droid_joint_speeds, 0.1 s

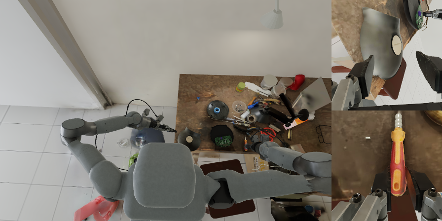R joints -80 -25 -14 103 112 -8 -3, 301 -552 19, 28 -2 -96, -8 -100 0, 21. L joints -13 -42 82 -97 -123 29 19, 366 -38 88, -12 -87 -49, -29 -44 85, 51. Camera -22 -10 1233, 43 3 -90, 4 -100 -1

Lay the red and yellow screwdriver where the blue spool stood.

[0.14, -0.27, -0.13, 0.12, 0.12, 0.00, -0.11, 0.88, 0.00, 0.00, 0.00, 0.00, 0.00, 0.00, 0.00, 0.48]
